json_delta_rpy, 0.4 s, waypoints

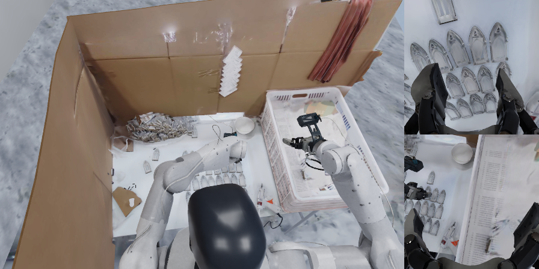R 455 -344 384, 77 21 -60, 26 -97 -2, 126. L 499 -98 90, 27 -3 -96, -11 -99 0, 70. Camera -90 34 1214, 56 1 -83, 0 -100 -1

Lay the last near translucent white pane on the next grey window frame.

{"left": {"position": {"x": -18.1, "y": 23.1, "z": 36.1}, "rotation": {"roll": 0.1, "pitch": -0.3, "yaw": -0.4}, "grip": 1.00}}
